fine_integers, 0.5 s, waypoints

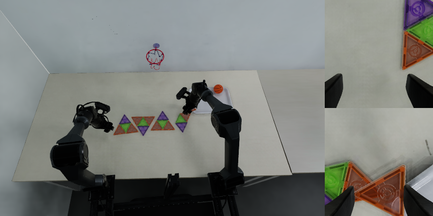R 420 -168 38, 2 9 -100, 78 -62 -5, 59. L 298 315 79, 16 -3 -99, -40 -92 -4, 76. Camera -126 21 1024, 49 -3 -87, -2 -100 2
42018,-16753,3827,-27611,-13244,-831,5858,29779,31497,7913,-30577,6421,-2582,7613

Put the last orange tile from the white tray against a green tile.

37723,-7516,2909,-20071,-21636,-572,5264,29006,32938,8612,-31259,3731,-2797,7726
